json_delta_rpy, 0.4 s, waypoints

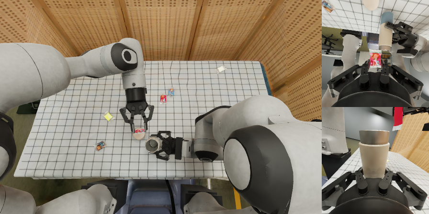R 271 10 84, 7 97 -23, 97 -2 22, 60. L 306 52 253, -88 -15 -45, 20 -98 -6, 36. Camera 167 -49 854, 36 3 -93, 7 -100 -1

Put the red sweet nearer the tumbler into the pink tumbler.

{"right": {"grip": 0.23}, "left": {"position": {"x": -38.9, "y": -35.8, "z": -1.6}, "rotation": {"roll": -4.1, "pitch": 9.2, "yaw": -4.4}, "grip": 0.00}}
